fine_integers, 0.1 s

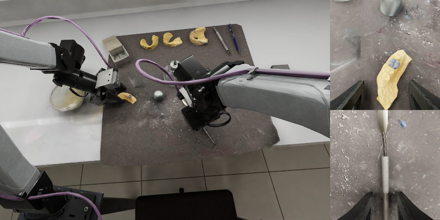R 282 -33 14, 9 7 -99, 62 -79 0, 25. L 344 228 14, 10 -73 -67, -99 -13 -1, 46. Camera 53 -2 566, 41 12 -90, 15 -99 -7
28246,-3262,1359,-29283,-10150,-1745,2501,34378,22792,1450,18579,-16296,8296,4604

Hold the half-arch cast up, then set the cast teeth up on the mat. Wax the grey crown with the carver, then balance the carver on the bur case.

28246,-3262,1361,-29281,-10148,-1743,2424,34056,22752,1025,18708,-16122,8257,4558
